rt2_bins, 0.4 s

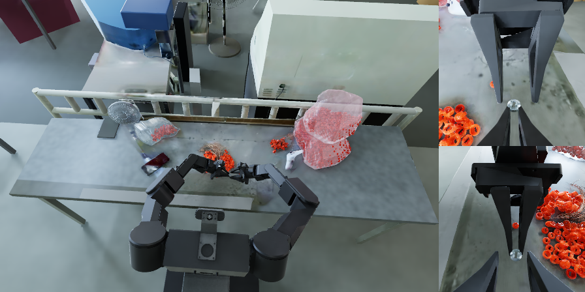R 478 -80 62, 7 89 -45, 100 -8 -1, 31. L 483 -56 50, -8 -88 -46, -100 9 1, 8. Camera -156 -38 1316, 55 3 -84, 7 -100 1

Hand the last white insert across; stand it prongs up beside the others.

0 128 118 128 128 128 128 174 128 143 130 129 129 140 249
